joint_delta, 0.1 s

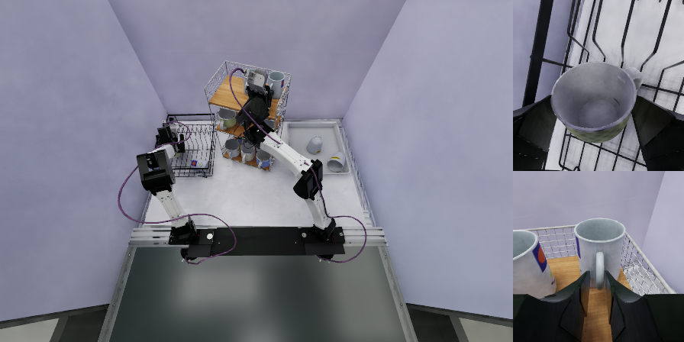R joints 47 125 132 29 76 -37, 460 -57 468, 85 -51 15, -52 -85 1, 21. L joints 17 115 72 2 -7 12, 484 484 77, 69 36 -63, 24 -93 -27, 84. Camera -181 -1 956, 50 0 -87, -1 -100 -1

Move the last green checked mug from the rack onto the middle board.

R500497502502501500501 L500500500501500500459
